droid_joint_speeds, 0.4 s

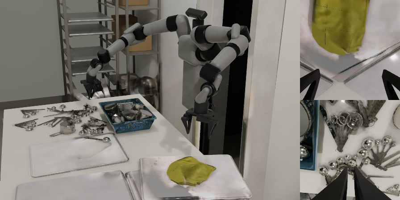R joints -69 39 -73 -77 -12 18 -68, 533 -225 162, 8 -12 -99, 97 24 5, 9. L joints -53 101 -59 -86 -56 -62 -20, 249 554 228, 6 6 -100, -62 79 0, 89. Camera 873 1698 840, -32 -88 -34, -94 34 0

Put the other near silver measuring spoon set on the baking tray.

[0.19, -0.46, 0.11, 0.45, 0.03, 0.86, -0.07, 0.77, 0.00, 0.00, 0.00, 0.00, 0.00, 0.00, 0.00, 0.00]
